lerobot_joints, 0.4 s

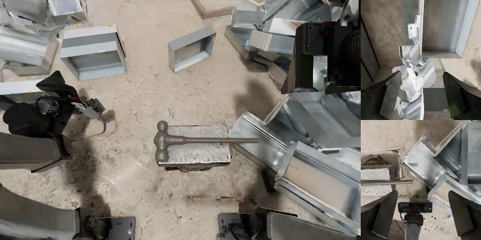R joints -11 85 109 -87 -4 -9, 273 -266 302, 45 -1 -89, -2 -100 0, 87. L joints 27 106 29 74 35 90, 424 352 135, 99 -16 -4, -5 -3 -100, 71. Camera 78 1 559, 44 -3 -90, -2 -100 2
{"right_j1.pos": -11.0, "right_j2.pos": 85.4, "right_j3.pos": 109.3, "right_j4.pos": -87.2, "right_j5.pos": -4.5, "right_j6.pos": -8.9, "right_grip.pos": 100, "left_j1.pos": 26.6, "left_j2.pos": 106.1, "left_j3.pos": 28.9, "left_j4.pos": 74.2, "left_j5.pos": 35.0, "left_j6.pos": 89.9, "left_grip.pos": 82}

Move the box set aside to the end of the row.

{"right_j1.pos": -11.0, "right_j2.pos": 85.4, "right_j3.pos": 109.3, "right_j4.pos": -87.2, "right_j5.pos": -4.5, "right_j6.pos": -8.9, "right_grip.pos": 100, "left_j1.pos": 38.7, "left_j2.pos": 94.5, "left_j3.pos": 21.6, "left_j4.pos": 71.5, "left_j5.pos": 49.0, "left_j6.pos": 88.5, "left_grip.pos": 88}
